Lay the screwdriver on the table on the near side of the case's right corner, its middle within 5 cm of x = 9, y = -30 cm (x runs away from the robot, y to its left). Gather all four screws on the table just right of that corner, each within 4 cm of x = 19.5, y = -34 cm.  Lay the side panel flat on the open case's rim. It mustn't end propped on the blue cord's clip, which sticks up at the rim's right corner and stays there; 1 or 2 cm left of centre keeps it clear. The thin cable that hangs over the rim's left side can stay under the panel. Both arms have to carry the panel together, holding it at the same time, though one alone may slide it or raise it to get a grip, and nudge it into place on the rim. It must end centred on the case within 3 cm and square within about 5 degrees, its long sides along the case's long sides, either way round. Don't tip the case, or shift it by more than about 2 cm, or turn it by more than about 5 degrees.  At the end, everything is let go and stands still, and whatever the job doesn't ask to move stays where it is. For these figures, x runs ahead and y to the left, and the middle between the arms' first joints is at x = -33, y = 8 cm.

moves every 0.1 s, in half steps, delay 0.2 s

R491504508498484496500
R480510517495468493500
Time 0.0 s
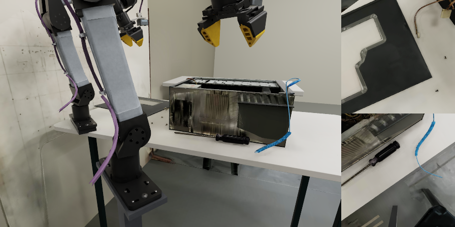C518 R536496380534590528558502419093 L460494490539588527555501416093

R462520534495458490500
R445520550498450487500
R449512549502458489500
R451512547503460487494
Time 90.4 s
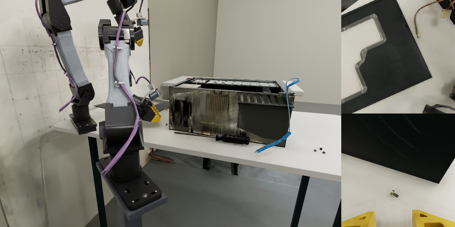C518 R488565444583556498498499400024 L460494490539588527555501416093

R506488502500496494500
R506488502500498494500
R507488501500498494500
R506488502500496494500
R506488502500496494500
R506488502500498494500
R518498500498500493500
R530508500494504492500
R537516498493506493500
R537522498491506492500
R530516497493504493500
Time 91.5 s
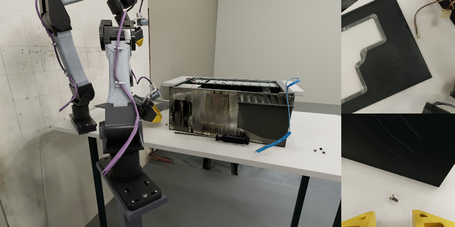C518 R490566444583556496496499400024 L460494490539588527555501416093

R523510501495502493500
R519504503497502495500
R516502503497500495500
R511510502495500493500
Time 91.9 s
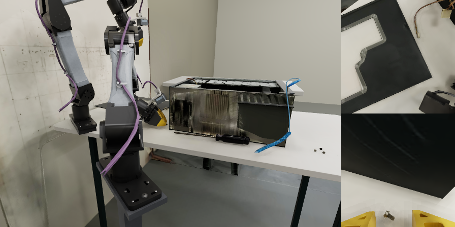C518 R494570443583555490492495400024 L460494490539588527555501416093

R507520501493498493500
R507516501493496493500
R504516498493498496500
R501516496494498500495
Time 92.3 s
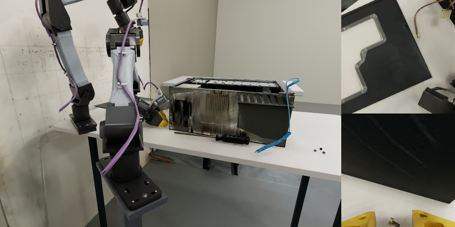C518 R495570443584553489491495401024 L460494490539588527555501416093

R501518496494500500495
R500518494496500502494
R500516494496500502494
R500516494496500502494
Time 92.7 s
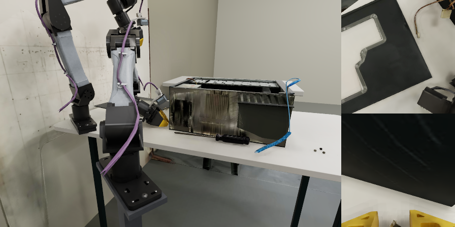C518 R496570444585552490492494401018 L460494490539588527555501416093

R500518494496500502494
R500516494496500502495
R498516493496500502495
R498516493497500503495
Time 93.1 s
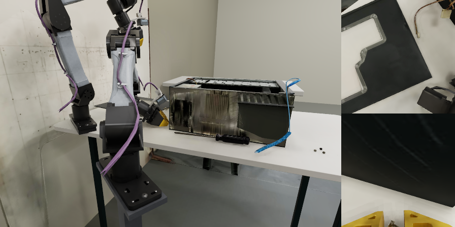C518 R496570444585552490492494401010 L460494490539588527555501416093

R498516493497500503495
R498516493497500503495
R497496495500500503507
R494476495504500504500
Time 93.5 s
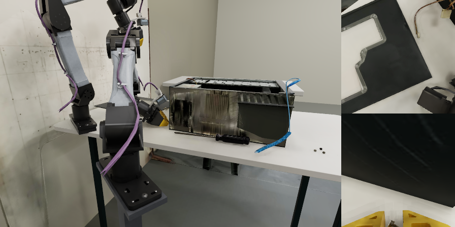C518 R496570444585551490492494401009 L460494490539588527555501416093

R477454496512494505500
R459430496516488506500
R463432499516488506500
R469444510516490503500
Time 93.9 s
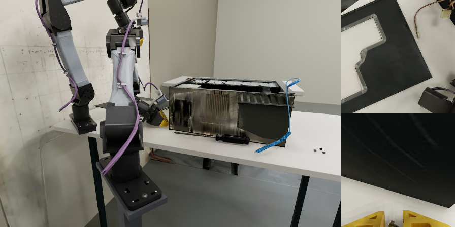C518 R496570442585552490492493401009 L460494490539588527555501416093

R483468507510494504500
R493484502506498502500
R494484500
R493484502
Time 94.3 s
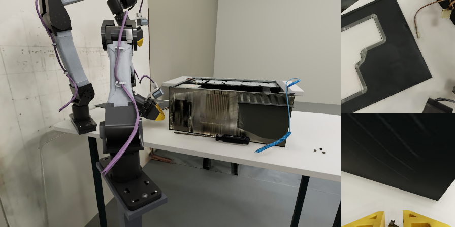C518 R492564443584554495495499400009 L460494490539588527555501416093

R493484502
R493484502
R494484500
R494484500
R496484502
R493484502
R493484502
R493484502
R496484502
R496484502
R496484502
R496484502
R496484502
R496484502
R496484502
R496484502
R497488503
R497494503
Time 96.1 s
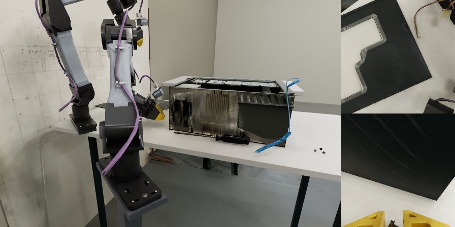C518 R492563443584554496495499400009 L460494490539588527555501416093

hold
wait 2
R481470491503486508500
R465440485507474517500
R461424471512468529500
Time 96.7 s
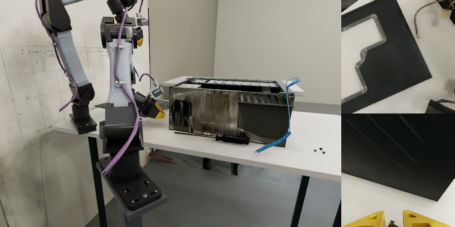C518 R492562443584555497496501400009 L460494490539588527555501416093

R466424472519470538500
R481454464517474544500
R485478460513476546500
R492496458511474547500
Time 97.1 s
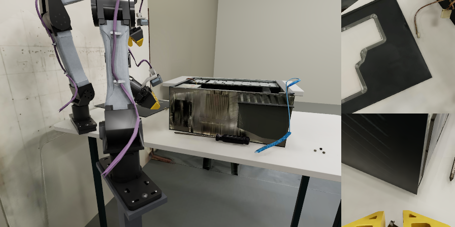C518 R486547434573567514509511401009 L460494490539588527555501416093

R499500456513476549500
R510502455516472549500
R517500456517470547500
R509502481513474533500
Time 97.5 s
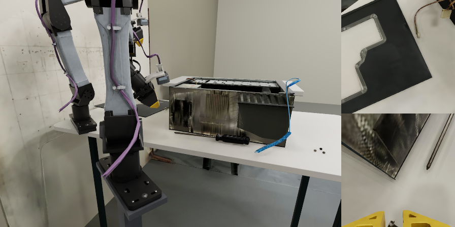C518 R487545424556580523514519403009 L460494490539588527555501416093

R519500490509474524500
R532502494504474517500
R550504477501478514500
R559496475501480508500
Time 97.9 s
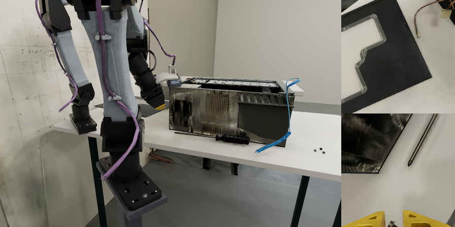C518 R493545414538587531518525405009 L460494490539588527555501416093

R560492481498478506500
R561494482495478503500
R564494476490480502500
R565492475490480502500
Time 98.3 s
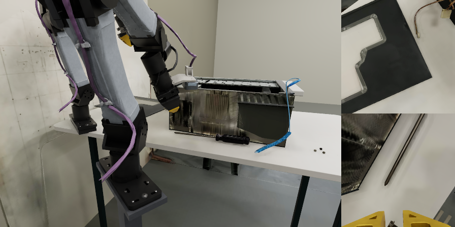C518 R503545407535589529519524405009 L460494490539588527555501416093

R565488475492482501500
R570484479494482500500
R575480481496480502500
R578480484499480501500
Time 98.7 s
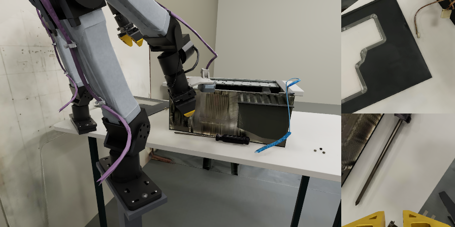C518 R515546398532592523521517404009 L460494490539588527555501416093

R578484484501480501500
R578486484506478500500
R580486485507478498500
R586484488510474495500
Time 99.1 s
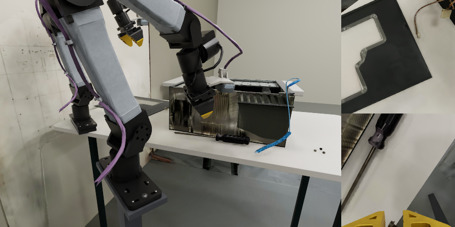C518 R525545391530593521522515404009 L460494490539588527555501416093

R593480489512472492500
R596480491513472488500
R601480491513472485500
R604480491514470481500
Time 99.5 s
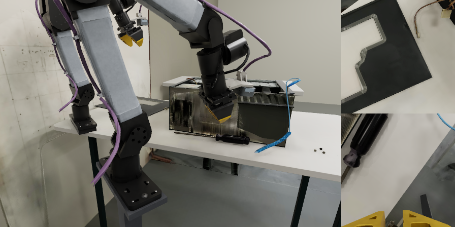C518 R536546383526594522527515405009 L460494490539588527555501416093

R607480490514470481500
R611482489513468477500
R614484489510466477500
R613486487510464477500
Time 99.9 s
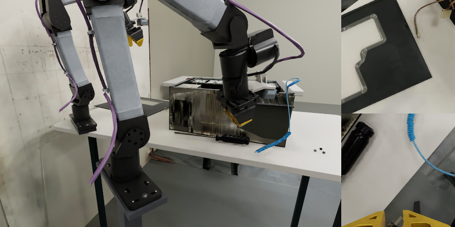C518 R547546377525593526535516408009 L460494490539588527555501416093

R617492488509462478500
R617496488509462478500
R614500491509462478500
R612506497509460478500
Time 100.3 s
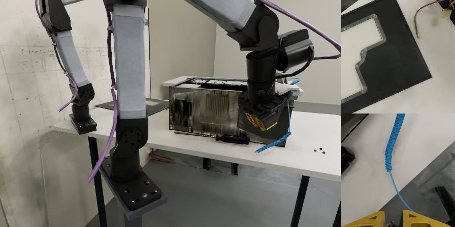C518 R561547372526592530548515413009 L460494490539588527555501416093

R612512503510460480500
R609514506512460481500
R607520515516462482500
R602524521519462485500
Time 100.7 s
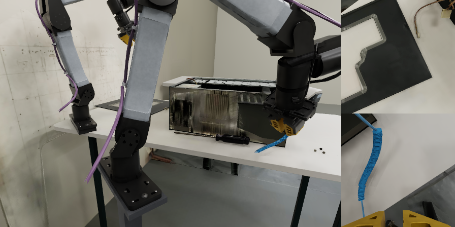C518 R575550369525590535562513422009 L460494490539588527555501416093

R595528525522464487500
R588536533523464489500
R583542539526464488500
R576544543526464488500
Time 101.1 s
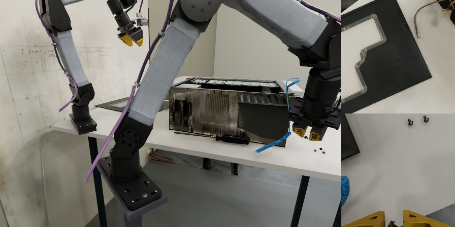C518 R588553371525587542572512432009 L460494490539588527555501416093

R565548547521462489500
R551546548518464489500
R540544549515466489500
R527536539514472493500
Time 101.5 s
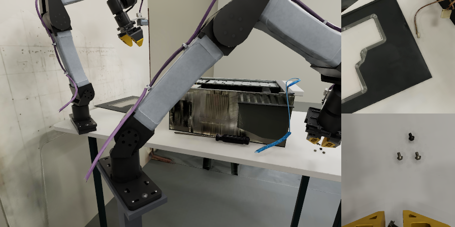C518 R599560375522583551582513444009 L460494490539588527555501416093

R520534541511474494500
R512532540507476495500
R511534539505476494500
R509532532505480497500
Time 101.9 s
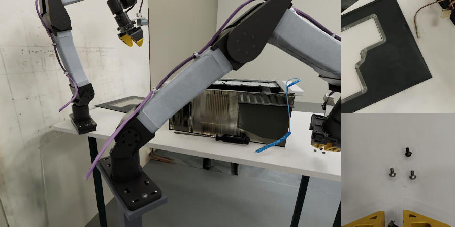C518 R603564378519582554589509455009 L460494490539588527555501416093

R506534527504482498500
R506534524503484497500
R506534524500484497500
R506532521500486497500
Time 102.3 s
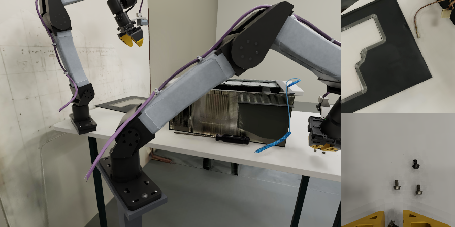C518 R604566381517582554592507461009 L460494490539588527555501416093

R507532517501490499500
R506534511503492500500
R506534508503494500500
R506536508
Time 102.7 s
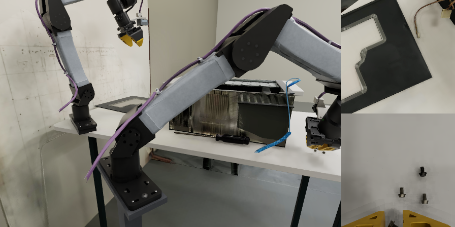C518 R603567382515583554594505465009 L460494490539588527555501416093

R508534509
R506532508
R506532508504496501500
R506532508504496501500
R506532508504496501500
R506532508504496501500
R508532509504496501500
R506526508
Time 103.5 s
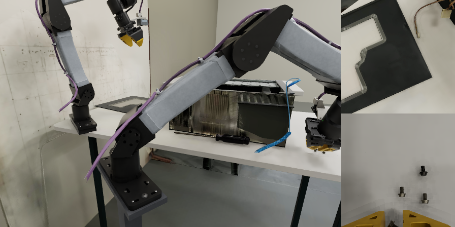C518 R603568382515583554594505466009 L460494490539588527555501416093

R508510509
R506506508
R506506508
R506504508
